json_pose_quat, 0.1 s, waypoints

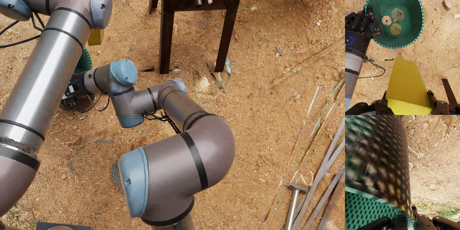R 487 358 269, -8 80 -59, -99 -11 -2, 11. L 660 231 504, 9 -25 -96, 96 29 2, 60. Camera 152 16 1307, 28 -5 -96, 9 -99 8
{"right": {"position": [0.487, 0.358, 0.269], "rotation": [0.307, -0.669, 0.590, 0.332], "gripper": 0.011}, "left": {"position": [0.660, 0.231, 0.504], "rotation": [0.112, 0.593, 0.794, -0.073], "gripper": 0.060}}

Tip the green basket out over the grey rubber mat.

{"right": {"position": [0.463, 0.335, 0.278], "rotation": [0.258, -0.643, 0.635, 0.342], "gripper": 0.000}, "left": {"position": [0.660, 0.231, 0.503], "rotation": [0.110, 0.594, 0.794, -0.071], "gripper": 0.020}}
